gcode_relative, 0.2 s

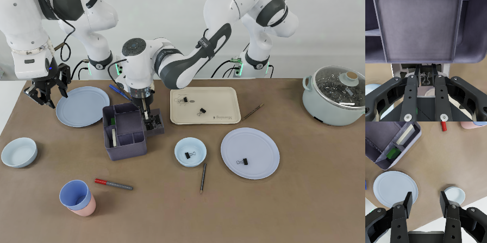R 529 -385 292, 1 -6 -100, 84 -53 4, 48. L 456 -139 90, -1 1 -100, -98 -21 1, 24. Camera 1041 -33 886, -58 3 -81, 3 100 2

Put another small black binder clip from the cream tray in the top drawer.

T1 G91 G1 X0.0 Y0.0 Z0.0 A0.0 B0.0 C0.0 S49.0
T2 G91 G1 X0.2 Y1.5 Z0.3 A0.3 B0.0 C0.0 S37.4
